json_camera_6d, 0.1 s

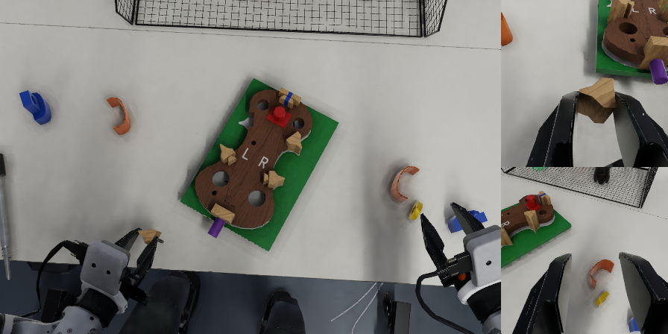R 236 61 655, -30 -76 57, 94 -34 3, 37. L -148 101 743, 40 -67 63, 90 40 -15, 23. Camera 823, 0 -23 -97
{"right": {"position": [0.236, 0.061, 0.655], "rotation": [-0.175, -0.545, -0.820, 0.939, -0.343, 0.028], "gripper": 0.037}, "left": {"position": [-0.148, 0.101, 0.743], "rotation": [0.153, -0.628, -0.763, 0.903, 0.403, -0.151], "gripper": 0.023}}

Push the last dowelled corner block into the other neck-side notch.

{"right": {"position": [0.206, 0.055, 0.659], "rotation": [-0.228, -0.453, -0.862, 0.887, -0.461, 0.007], "gripper": 0.036}, "left": {"position": [-0.121, 0.080, 0.726], "rotation": [0.036, -0.613, -0.789, 0.874, 0.402, -0.273], "gripper": 0.012}}
